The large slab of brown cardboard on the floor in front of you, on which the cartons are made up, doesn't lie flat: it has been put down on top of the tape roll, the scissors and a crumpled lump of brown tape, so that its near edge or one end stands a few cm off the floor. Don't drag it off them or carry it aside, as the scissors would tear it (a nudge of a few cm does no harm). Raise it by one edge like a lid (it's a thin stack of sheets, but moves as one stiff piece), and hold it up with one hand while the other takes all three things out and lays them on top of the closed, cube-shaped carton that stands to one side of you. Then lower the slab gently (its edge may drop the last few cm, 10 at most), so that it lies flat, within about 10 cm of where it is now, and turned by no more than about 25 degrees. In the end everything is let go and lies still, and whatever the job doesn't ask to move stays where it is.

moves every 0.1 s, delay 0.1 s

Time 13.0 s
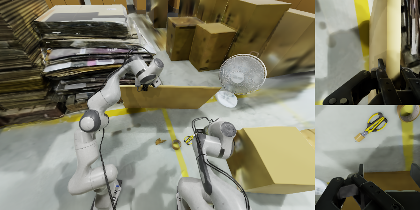C548 R587701360504590543400501507070e560647214 L473669447464586536498461592019e415651350

R478543508497495501491 L504500502
R478544508497495501489 L503500502
R477544509497495501489 L503500502
R478543509497495501491 L503500502
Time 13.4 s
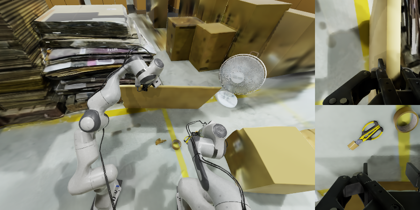C548 R582713361502592540400502502054e562644218 L473669447464586536498461592019e415651350

R478544509496496501490 L503500502
R478544509496496502491 L503500502
R478543509496496502492 L503500502
R479545510496496502500 L503501502
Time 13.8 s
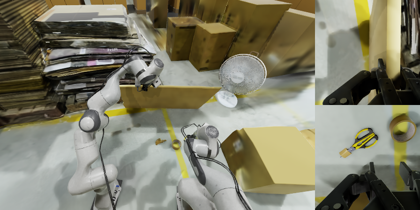C548 R577726363500593536400501498045e565638225 L473668447464586536498461592019e415651350

R479546510496496501500 L503501502
R480545510496496501500 L502501501
R480546510496496501500 L502501501
R481546511496496501500 L501501501
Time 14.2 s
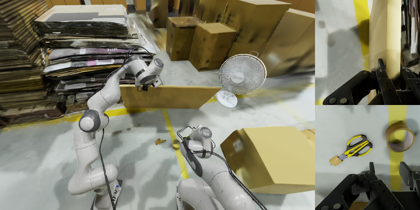C548 R572740365499595532400501492045e568629239 L474668447465586536498460592019e415651350

R482544511496496501500
R486534509496497501500
R489529509497498501500
R491523510
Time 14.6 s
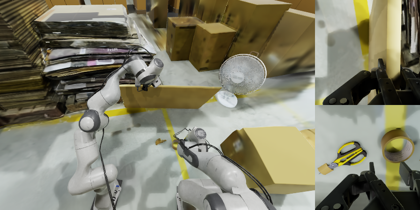C548 R569750365498596528401501489045e569625251 L474668447465586536498460592019e415651350

R492519511
R493517511
R493515510
R494512509
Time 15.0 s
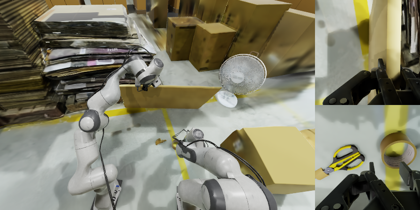C548 R568756367498596527401501489045e569622260 L474668447465586537498460592019e415651350

R494510509
R494509509
R494508508500499501500
R494507508
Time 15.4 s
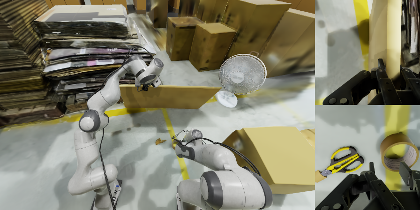C548 R567759367498596527401501489045e569622265 L474668447465586537498460592019e415651350

R495505507
R497502507
R498500506
R498499506
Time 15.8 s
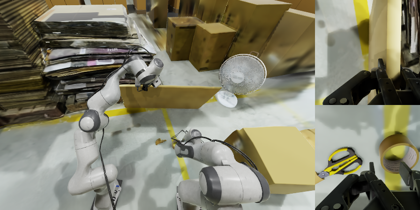C548 R567761368497597526401500488045e569621269 L474668447465586536498460592019e415651350

R498498505
R498498505
R498498504
R499499503
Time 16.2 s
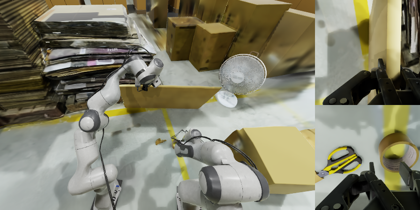C548 R566760369497596527401500488045e569621269 L474668447465586536498460592019e415651350

hold
hold
hold
hold
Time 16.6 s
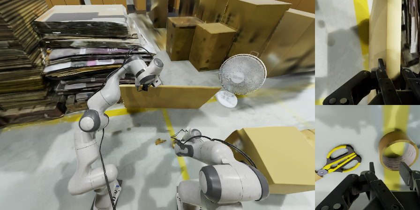C548 R566760369496596527401500488045e569621271 L474668447465586536498460592019e415651350

hold
R500514504
R499529508
R499539510
R500548511
R500552514498501496500
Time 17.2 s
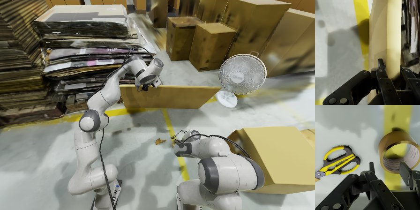C548 R565768371495596528401499488045e569622281 L474668447465586536498460592019e415651350

R501539513499500498500
R501537513e505517561
R501528510e512514545
R502522507499501503500e514512534
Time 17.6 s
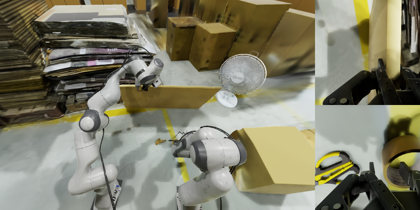C548 R566778374499596528401502487045e567625298 L474669447465586536498460592019e415651350

R500515504499501503460
R495508503500501502460
R493503502500501502460
R493500501500501502466
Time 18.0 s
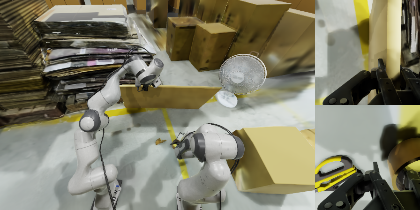C548 R567782375498596527401501487024e569628305 L474669447466587536498460592019e415651350

R493499500500501502476
R495499499500501501485
R498499499500501501491
R498499499500501501491
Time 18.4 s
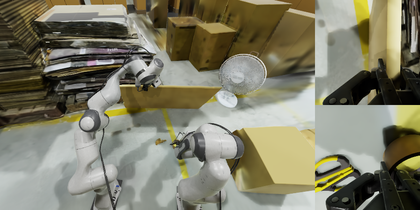C548 R566782376497596527401500488009e569628305 L474669447466587536498460592019e415651350

R498499499500500501491
hold
hold
hold
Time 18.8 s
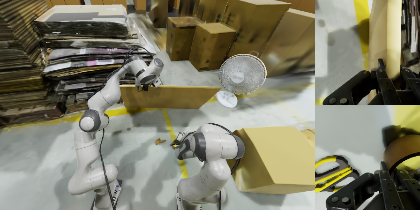C548 R566782375496596527401500488009e570628305 L474669447466587536498460592019e415651350

hold
R501476497
R501453493500501500491
R513434489500505499491
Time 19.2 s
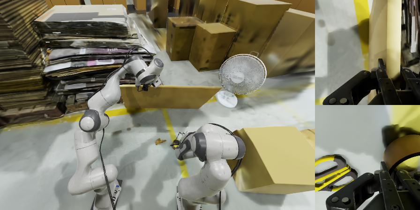C548 R565780376495596528401499488009e570626300 L474669447466587536498461592019e415651350

R521419484499509499491e491478374
R509430481499507501491e494483388
R510429476500507503491
R519435473501507503491
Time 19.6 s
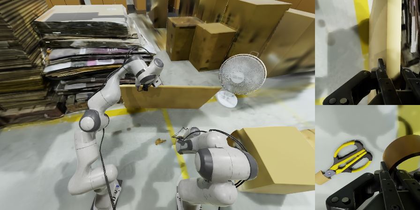C548 R572762376501596527400502497009e568622279 L474669447466587536498461592019e415651350

R517455476500506502491
R511471482500503502491
R502487485
R498497488
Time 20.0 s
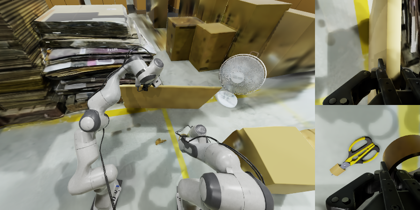C548 R577750372502596528400502503009e568622261 L474669447466587536498461592019e415651350

R498501491
R498501493
R498499495
R497498497
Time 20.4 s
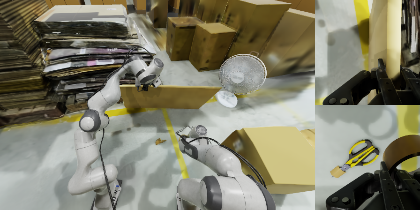C548 R577751370501596527400501502009e568623259 L474669447466587536498461592019e415651350

R497498498
R496498499
R497499500
R498500501
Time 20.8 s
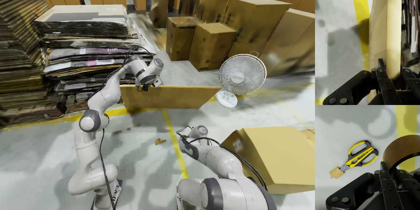C548 R576750370500596527400500501009e568623258 L474669447466587536498461592019e415651350

hold
hold
R514482497500504500491
R527464493500508500491
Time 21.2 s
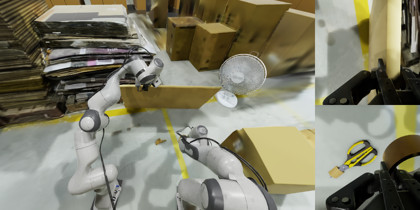C548 R576750370500596527400500501009e568624255 L474669447466587536498461592019e415651350

R541447491501511500491
R550435489502513499491
R554433487502513498491
R556434486501513497491
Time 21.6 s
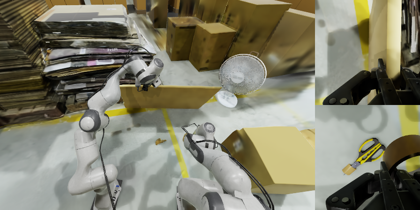C548 R588732367501596527401497514009e565628242 L474669447466587536498461592019e415651350

R558438485500513497491
R561440486499513496491
R563442486499513496491
R565443487498513496491
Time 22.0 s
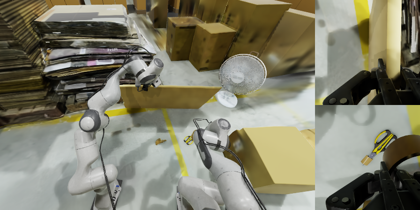C548 R601717363503596528403496525009e561632234 L474669447466587536498461592019e415651350

R566445487498513496491
R568445487497514496491
R569446487497514495491
R571447487496514495491
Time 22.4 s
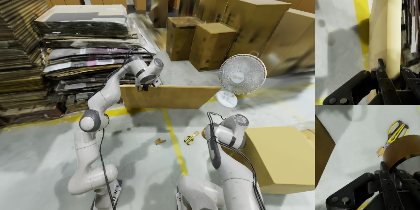C548 R616700359506596529407495536009e558633233 L474669447465587536498461592019e415651350

R572449488496514496491
R574451489495514496491
R576453490495514496491
R577453490494515496491
